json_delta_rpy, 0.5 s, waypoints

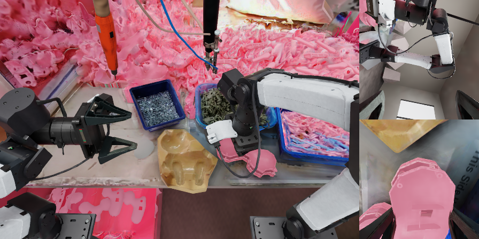R 230 -185 57, -3 -1 -100, 97 25 -3, 64. L 147 87 256, 1 -100 -1, 28 0 96, 81. Camera -93 -26 648, 57 1 -82, 2 -100 -1

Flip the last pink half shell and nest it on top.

{"right": {"position": {"x": -2.7, "y": -1.2, "z": -6.6}, "rotation": {"roll": -0.4, "pitch": 0.1, "yaw": 0.4}, "grip": 0.59}, "left": {"position": {"x": 0.7, "y": 0.5, "z": 0.0}, "rotation": {"roll": 0.3, "pitch": -0.3, "yaw": 0.0}, "grip": 0.84}}
